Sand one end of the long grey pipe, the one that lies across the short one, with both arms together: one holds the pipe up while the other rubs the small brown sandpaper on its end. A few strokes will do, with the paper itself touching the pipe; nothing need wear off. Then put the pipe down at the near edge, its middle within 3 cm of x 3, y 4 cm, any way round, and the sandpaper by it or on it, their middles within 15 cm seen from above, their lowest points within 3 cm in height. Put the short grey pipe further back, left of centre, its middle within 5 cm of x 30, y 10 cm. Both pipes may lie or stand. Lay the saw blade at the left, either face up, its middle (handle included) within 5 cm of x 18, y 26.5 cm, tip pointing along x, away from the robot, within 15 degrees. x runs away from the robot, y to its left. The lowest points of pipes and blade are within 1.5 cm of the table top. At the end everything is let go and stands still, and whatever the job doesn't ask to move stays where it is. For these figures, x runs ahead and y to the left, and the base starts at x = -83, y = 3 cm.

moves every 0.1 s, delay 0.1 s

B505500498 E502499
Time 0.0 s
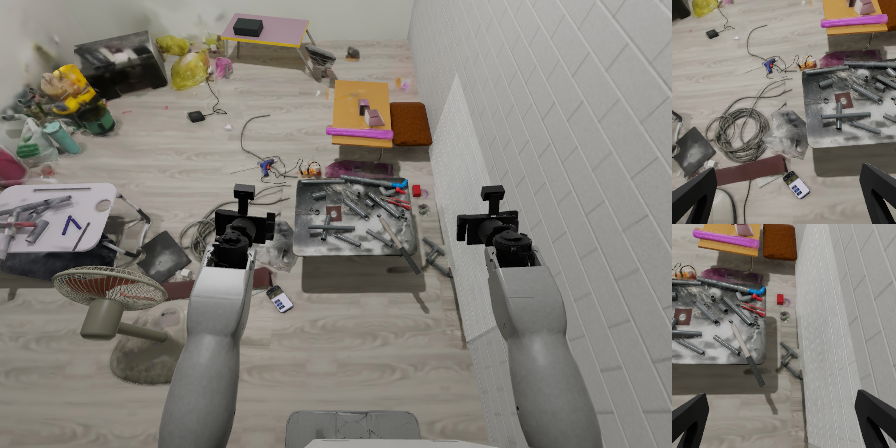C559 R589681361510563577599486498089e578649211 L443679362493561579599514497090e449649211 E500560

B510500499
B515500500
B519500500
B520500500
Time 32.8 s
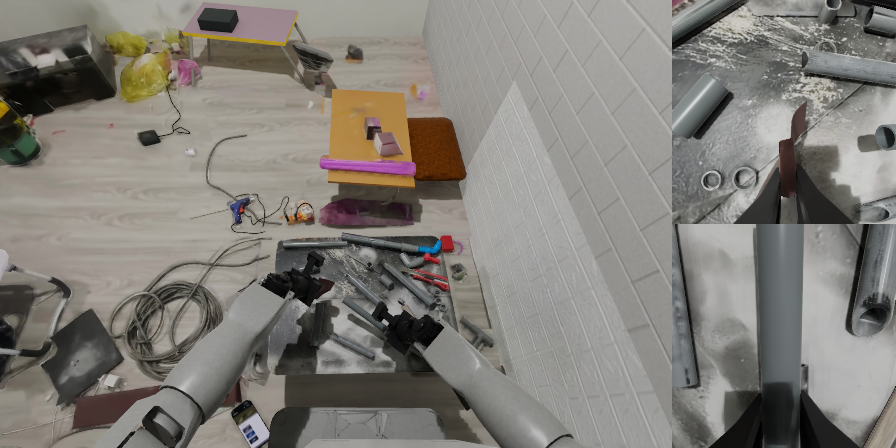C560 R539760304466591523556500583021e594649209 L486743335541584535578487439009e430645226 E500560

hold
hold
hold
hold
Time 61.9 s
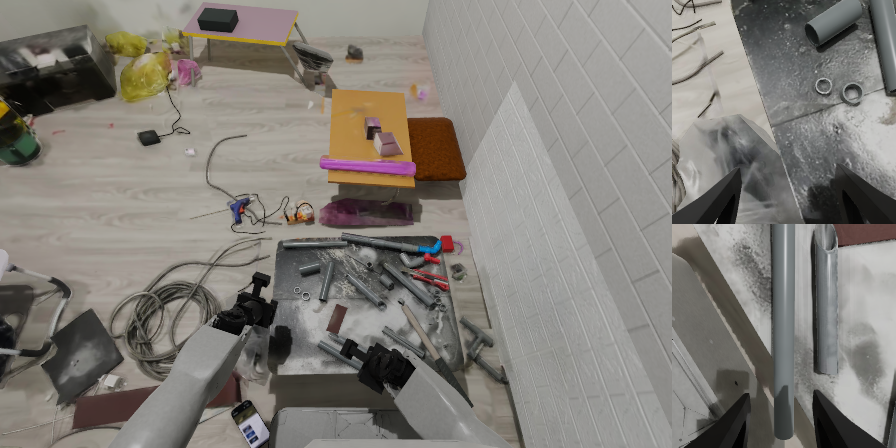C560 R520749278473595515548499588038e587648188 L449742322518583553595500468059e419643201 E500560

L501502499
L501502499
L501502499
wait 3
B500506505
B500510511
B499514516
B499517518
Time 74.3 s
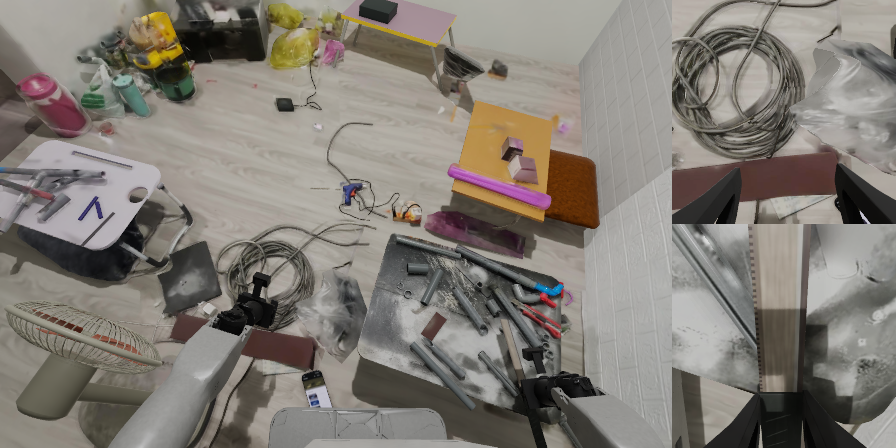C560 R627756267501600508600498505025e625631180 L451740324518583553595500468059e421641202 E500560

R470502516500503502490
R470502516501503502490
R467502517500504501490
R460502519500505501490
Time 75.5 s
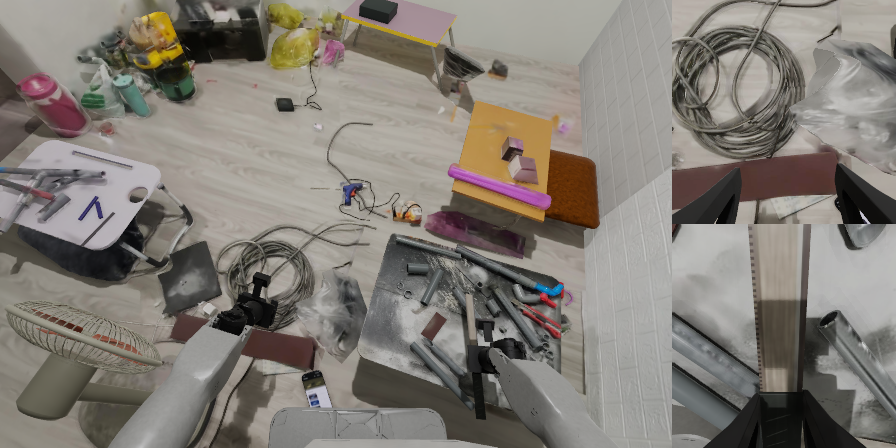C560 R597755283501600508600500491025e608642189 L451740324518583553595500468059e421641202 E500560

R476499520501503500490
R469501519
R465503518500502502490e486508519
R459504520499503501490e484509523
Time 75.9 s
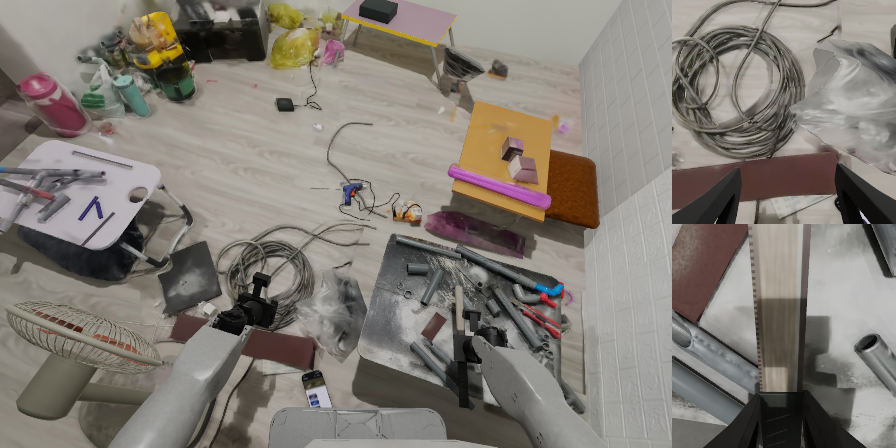C560 R590755290503600508599498487025e603644195 L451740324518583553595500468059e421641202 E500560

R469501518
R472500521501502501490
R469503520
R460505521499502501490e481507525
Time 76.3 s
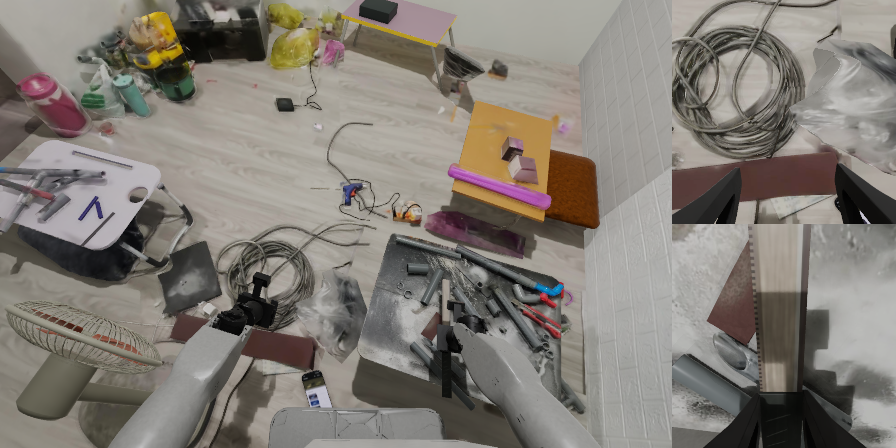C560 R582756297504600507599497485025e598646202 L451740324518583553595500468059e421641202 E500560

R464502516e491504521
R468499520500501502490
R474500523501503500490
R466503523
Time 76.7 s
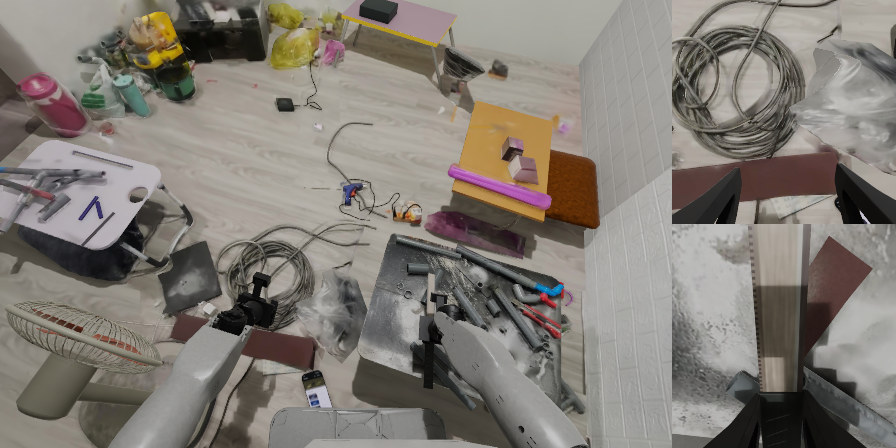C560 R572757303504600506598498482025e593648209 L451740324518583553595500468059e421641202 E500560

R464502517500501502490e486503521
R461500517500501502490e486502523
R468501521499502501490
R470502526
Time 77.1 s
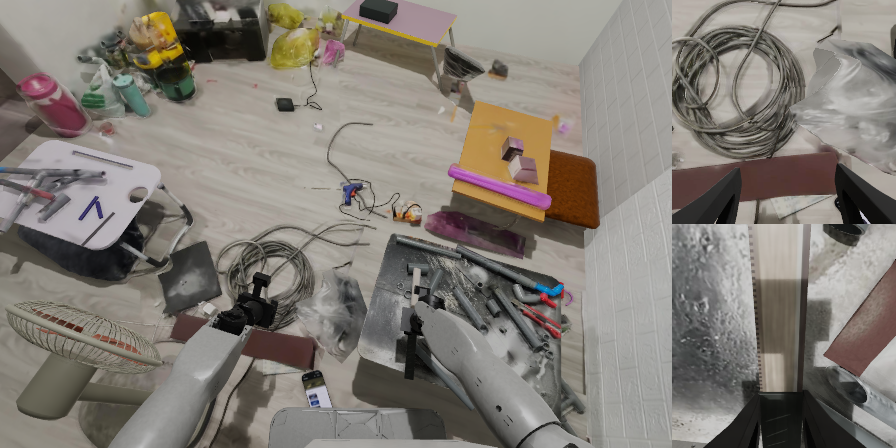C560 R560757309502600505598499480025e587648217 L451740324518583553595500468059e421641202 E500560

R470500519
R462500518500501502490
R461504517
R462506515499502501490e476498527
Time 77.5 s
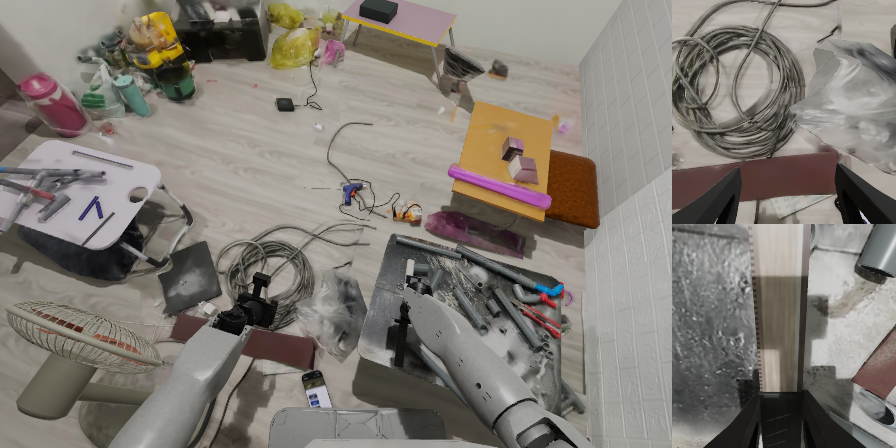C560 R552759316503600504597498478025e580648226 L451740324518583553595500468059e421641202 E500560

R462506515499501502490e479497527
R470508514
R479508511
R482510505499500501490
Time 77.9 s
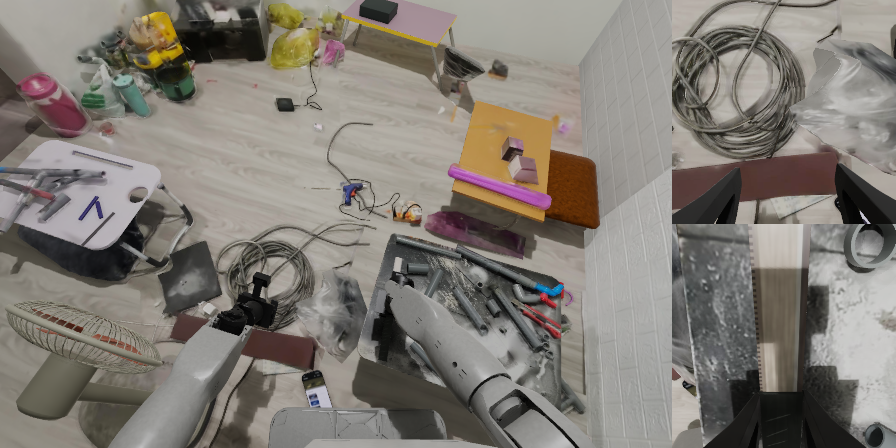C560 R543762321502600503597499476025e573647234 L451740324518583553595500468059e421641202 E500560

R484512501
R486511500498499501490
R488506502
R489505504
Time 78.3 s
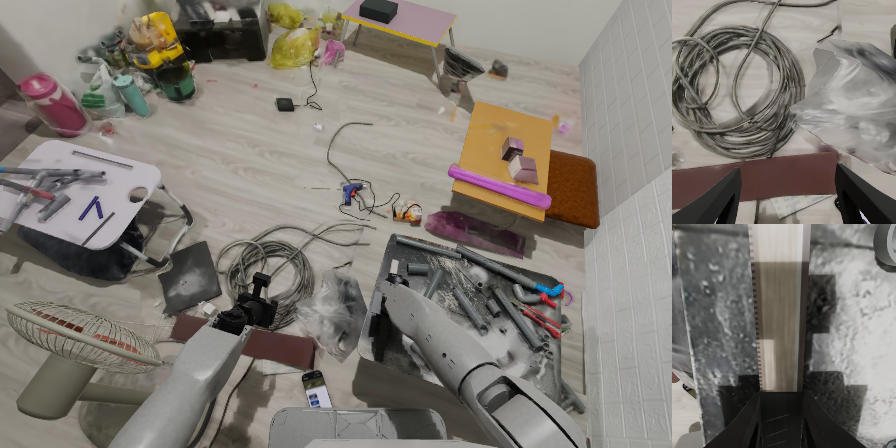C560 R542766320502600500597499476025e570646239 L451740324518583553595500468059e421641202 E500560

R489506502
R489507501
R489505500e497498509
R489504501e499498508
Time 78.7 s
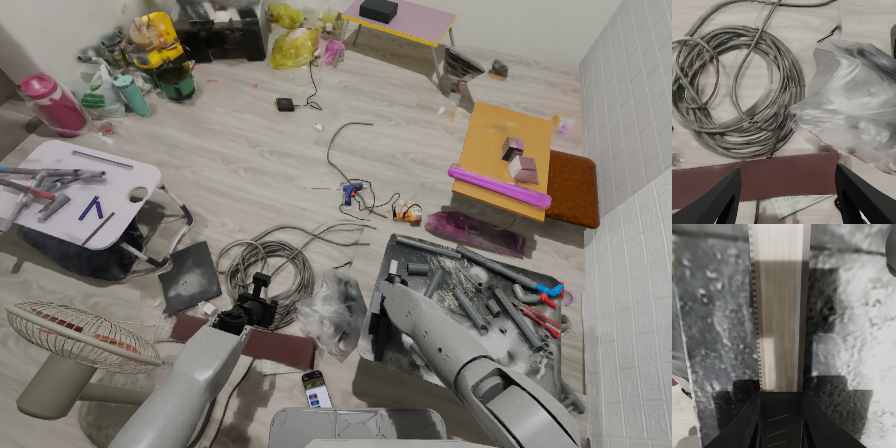C560 R540769320501600500597499476025e568645241 L451740324518583553595500468059e421641202 E500560

R494503503
R498501506
R497501502
R495501500
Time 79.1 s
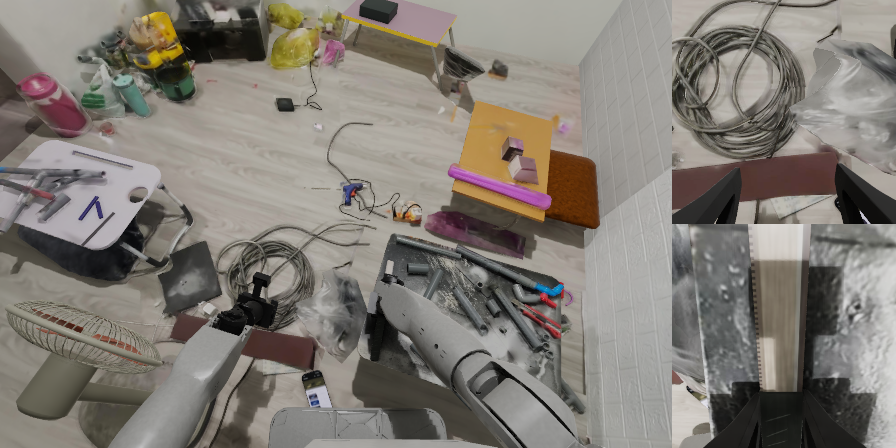C560 R538769321500600501597500477025e568644243 L451740324518583553595500468059e421641202 E500560

R496501500
R495501500
R495501500
R497500500
R498500501
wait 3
R499501500500500500509
hold
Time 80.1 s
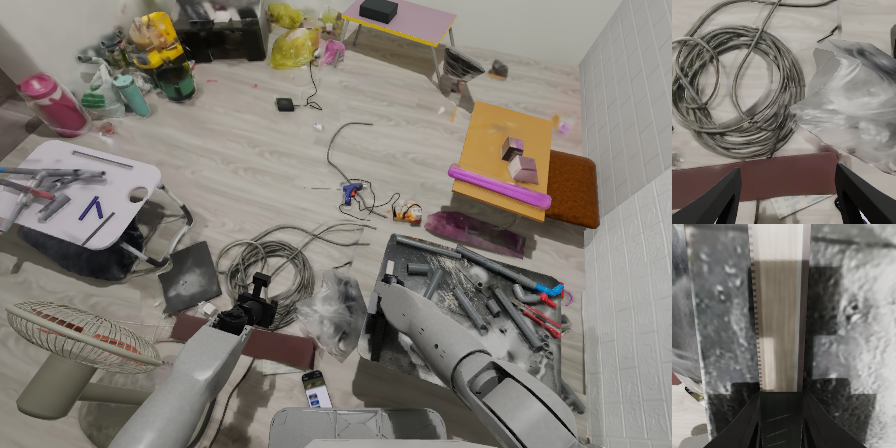C560 R539769321500600501597500477025e568644243 L451740324518583553595500468059e421641202 E500560

R500495500500500500521
R500489500500500500520
R503479501503499500516
R511475497505498499505
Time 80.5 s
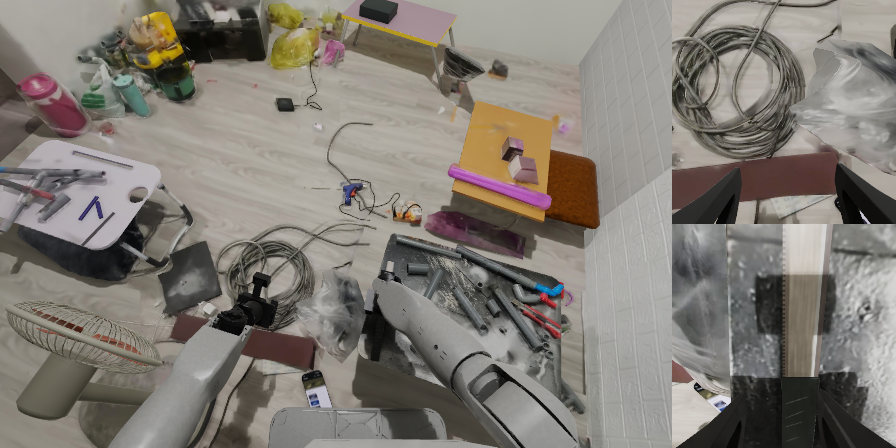C560 R534763324499600504597501478045e571645239 L451740324518583553595500468059e421641202 E500560

R525474495509496498510
R532475494511494497508
R535474494513492497512e555502467
R533473496515492497508e555498470
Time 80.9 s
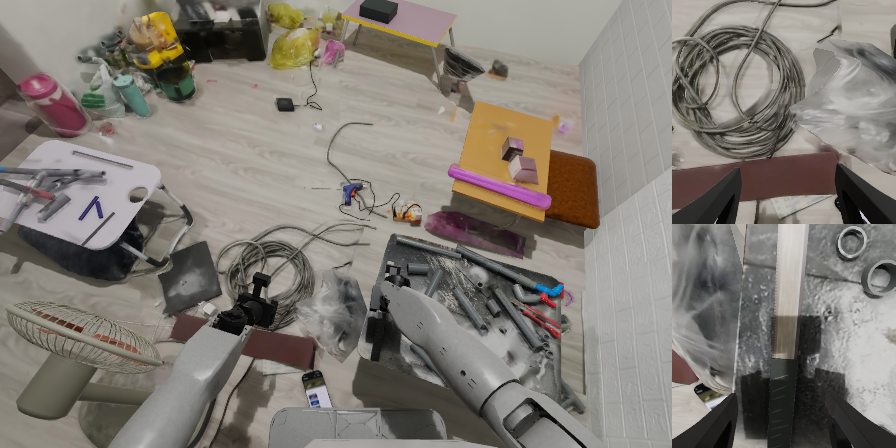C560 R542750324501598518599502486056e584647228 L451740324518583553595500468059e421641202 E500560

R531473499515492497511
R531475499514493497508
R523484497509495498507
R517490495505497498500
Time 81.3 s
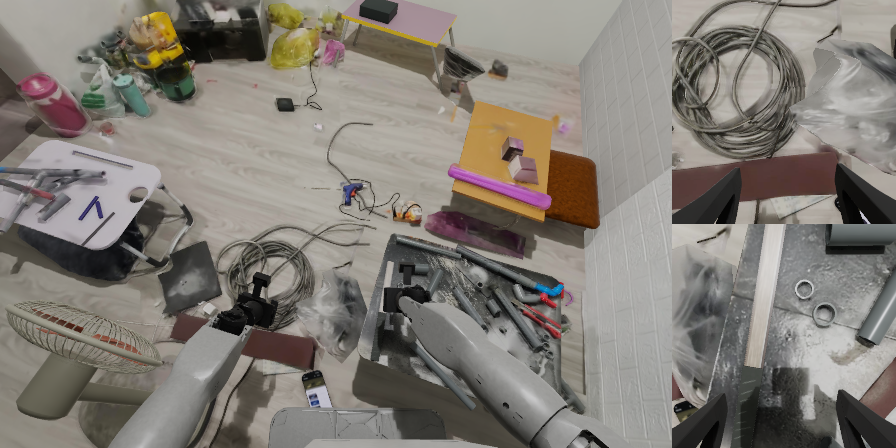C560 R551739325501593537600501495067e599646220 L451740324518583553595500468059e421641202 E500560

R508497496
R503501496
R502503497
R502503497
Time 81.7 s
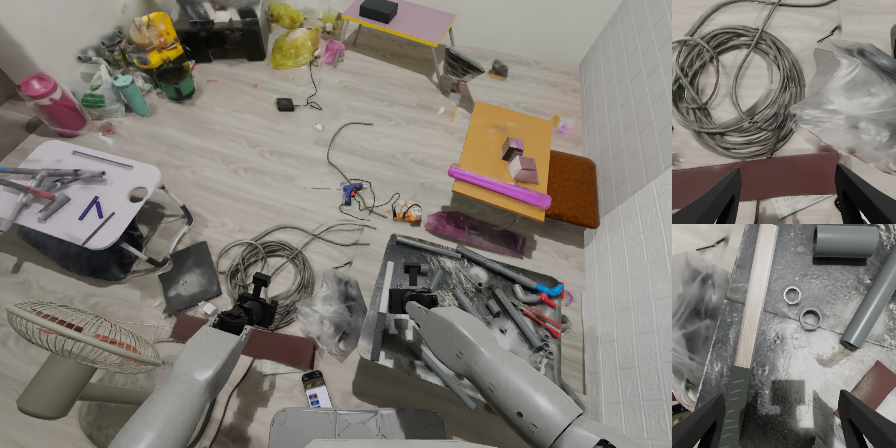C560 R552738324501592539600500496069e603645218 L451740324518583553595500468059e421641202 E500560

R503503497
R503503497
R503503498
R502502499
R502502500
hold
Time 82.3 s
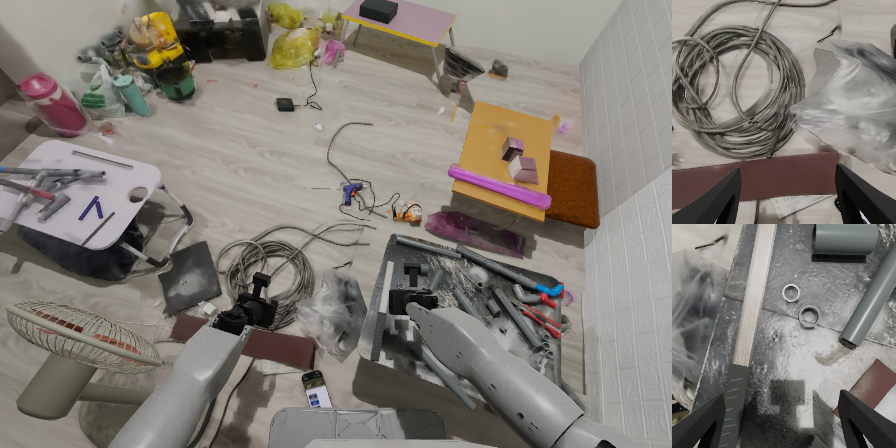C560 R552738324501592539600500496069e603645217 L451740324518583553595500468059e421641202 E500560

hold
hold
hold
hold
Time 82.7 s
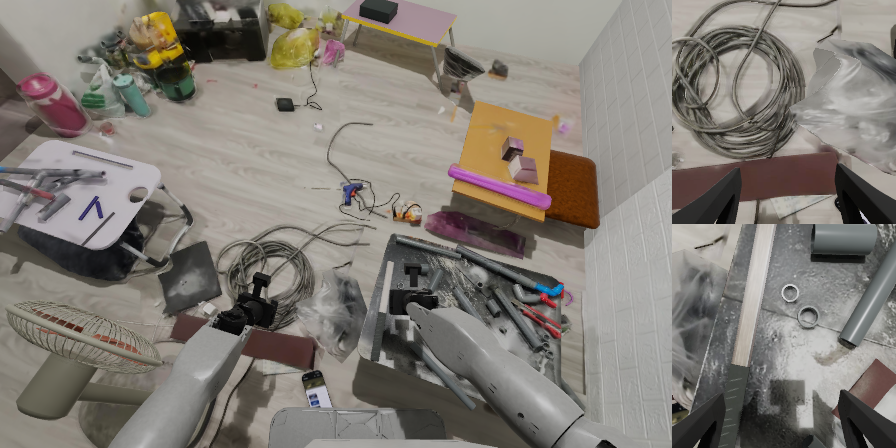C560 R552738324501592539600500496069e603645217 L451740324518583553595500468059e421641202 E500560

hold
hold
hold
hold
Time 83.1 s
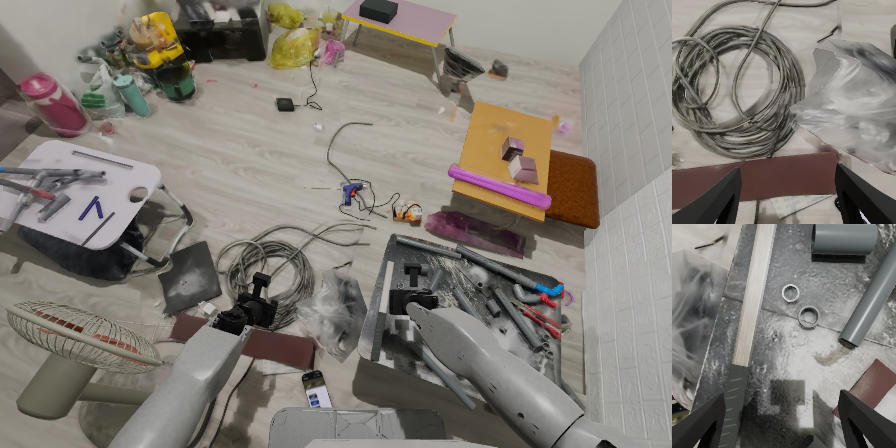C560 R552738324501592539600500496069e603645217 L451740324518583553595500468059e421641202 E500560

hold
hold
hold
hold
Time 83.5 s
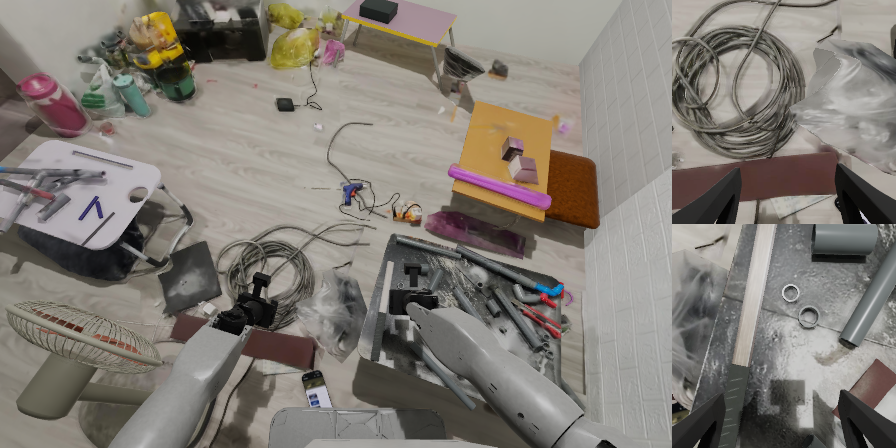C560 R552738324501592539600500496069e603645217 L451740324518583553595500468059e421641202 E500560

done
